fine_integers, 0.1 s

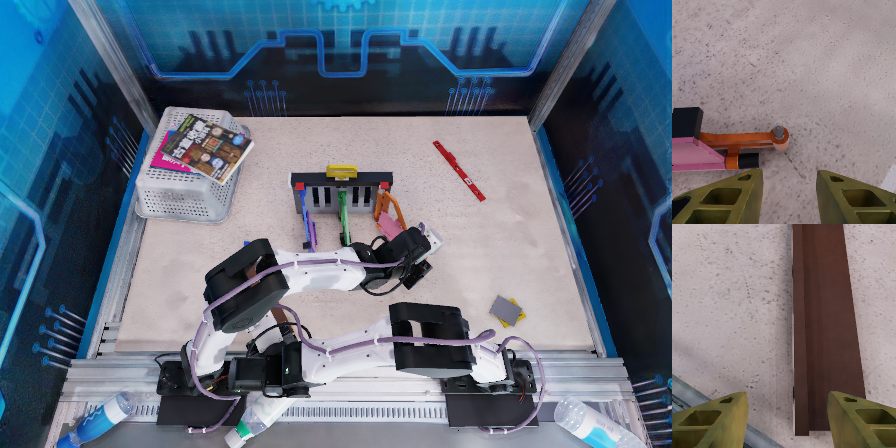R 83 170 55, 62 35 -70, 50 -86 2, 39. L 249 -172 89, 43 -56 -71, -80 -60 -1, 26. Camera -151 12 970, 49 1 -87, 0 -100 -1
8288,16977,5545,-26433,-7240,-11108,3907,24913,-17219,8908,23464,-11848,9752,2618

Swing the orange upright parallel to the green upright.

8564,16608,5448,-26557,-7253,-11368,3882,25227,-16935,8815,23586,-11730,9862,2544
